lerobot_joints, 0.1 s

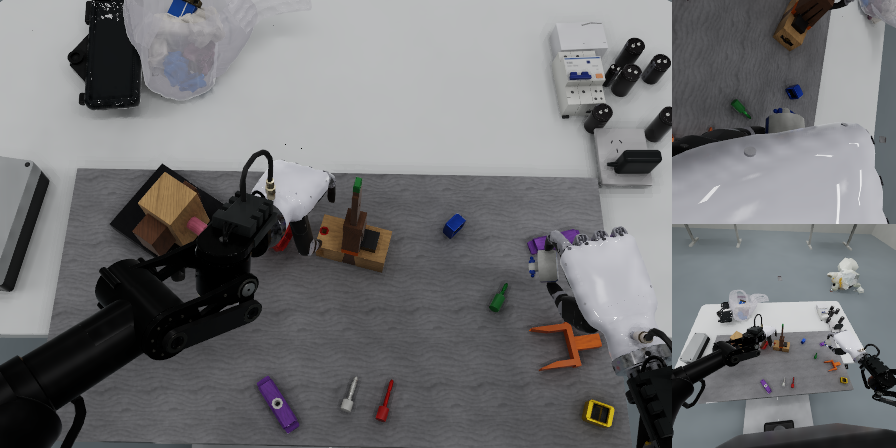R joints 54 -67 -11 115 -116 -32 -44, 403 -248 196, 40 50 -77, 82 17 54, 37, tips -56 110 186, -62 171 204, -63 120 151, -83 124 141, -103 129 132. L joints -56 5 -19 -61 93 -12 27, 491 28 109, -11 -48 -87, 97 -24 1, 59, tips 35 102 187, 37 193 197, 43 127 147, 64 131 139, 85 135 132. Camera 150 3 977, 36 1 -93, 2 -100 0
{"right_j1.pos": 53.8, "right_j2.pos": -66.5, "right_j3.pos": -11.4, "right_j4.pos": 115.4, "right_j5.pos": -116.1, "right_j6.pos": -31.8, "right_j7.pos": -43.5, "right_grip.pos": 40, "right_thumb_x.pos": -56.2, "right_thumb_y.pos": 110.0, "right_thumb_z.pos": 186.2, "right_index_x.pos": -62.5, "right_index_y.pos": 170.6, "right_index_z.pos": 203.9, "right_middle_x.pos": -63.2, "right_middle_y.pos": 119.8, "right_middle_z.pos": 150.7, "right_ring_x.pos": -83.2, "right_ring_y.pos": 124.3, "right_ring_z.pos": 140.7, "right_little_x.pos": -103.4, "right_little_y.pos": 129.4, "right_little_z.pos": 131.8, "left_j1.pos": -56.5, "left_j2.pos": 5.5, "left_j3.pos": -19.5, "left_j4.pos": -60.7, "left_j5.pos": 93.4, "left_j6.pos": -12.1, "left_j7.pos": 27.3, "left_grip.pos": 65, "left_thumb_x.pos": 35.3, "left_thumb_y.pos": 101.8, "left_thumb_z.pos": 187.5, "left_index_x.pos": 37.1, "left_index_y.pos": 193.1, "left_index_z.pos": 196.9, "left_middle_x.pos": 43.0, "left_middle_y.pos": 126.7, "left_middle_z.pos": 146.7, "left_ring_x.pos": 64.4, "left_ring_y.pos": 131.4, "left_ring_z.pos": 139.5, "left_little_x.pos": 85.5, "left_little_y.pos": 135.1, "left_little_z.pos": 132.4}

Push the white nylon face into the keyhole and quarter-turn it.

{"right_j1.pos": 53.8, "right_j2.pos": -66.5, "right_j3.pos": -11.4, "right_j4.pos": 115.4, "right_j5.pos": -116.1, "right_j6.pos": -31.7, "right_j7.pos": -43.5, "right_grip.pos": 0, "right_thumb_x.pos": -56.3, "right_thumb_y.pos": 109.7, "right_thumb_z.pos": 186.3, "right_index_x.pos": -62.4, "right_index_y.pos": 170.6, "right_index_z.pos": 203.9, "right_middle_x.pos": -63.1, "right_middle_y.pos": 119.8, "right_middle_z.pos": 150.6, "right_ring_x.pos": -83.2, "right_ring_y.pos": 124.3, "right_ring_z.pos": 140.7, "right_little_x.pos": -103.4, "right_little_y.pos": 129.4, "right_little_z.pos": 131.8, "left_j1.pos": -56.4, "left_j2.pos": 5.6, "left_j3.pos": -19.1, "left_j4.pos": -61.0, "left_j5.pos": 93.0, "left_j6.pos": -12.0, "left_j7.pos": 27.4, "left_grip.pos": 71, "left_thumb_x.pos": 35.3, "left_thumb_y.pos": 102.2, "left_thumb_z.pos": 187.5, "left_index_x.pos": 37.1, "left_index_y.pos": 192.7, "left_index_z.pos": 197.0, "left_middle_x.pos": 43.0, "left_middle_y.pos": 126.7, "left_middle_z.pos": 146.6, "left_ring_x.pos": 64.4, "left_ring_y.pos": 131.4, "left_ring_z.pos": 139.5, "left_little_x.pos": 85.5, "left_little_y.pos": 135.1, "left_little_z.pos": 132.4}
